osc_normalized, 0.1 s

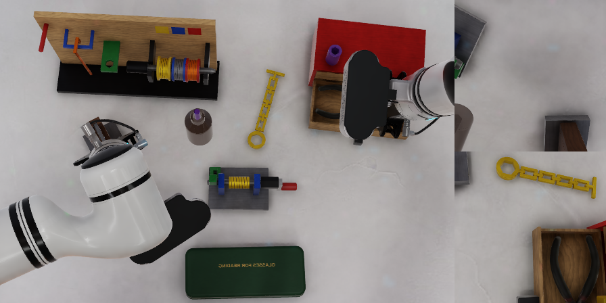R 477 -170 28, 23 11 -97, 97 -5 23, 14. L 382 201 63, 37 24 -90, -54 84 0, 5. Camera 157 26 916, 26 2 -96, 7 -100 0

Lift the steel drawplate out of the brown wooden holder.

[0.000, -0.002, 0.000, 0.000, 0.000, 0.000, 1.00, 0.000, 0.000, 0.000, 0.000, 0.000, 0.000, 1.00]
